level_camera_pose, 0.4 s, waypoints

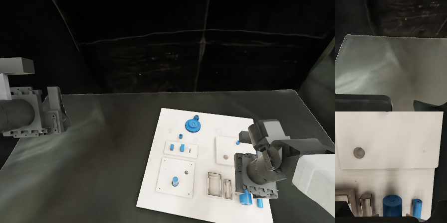R 217 513 102, 3 99 14, 98 0 -18, 46. L -297 331 227, -6 69 73, 100 2 6, 74. Camera 546, -2 78 63, 100 2 0
R554628275503599514598500482046 L426583307494569573600502506074

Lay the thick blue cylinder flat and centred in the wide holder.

R554629276502599514598500483046
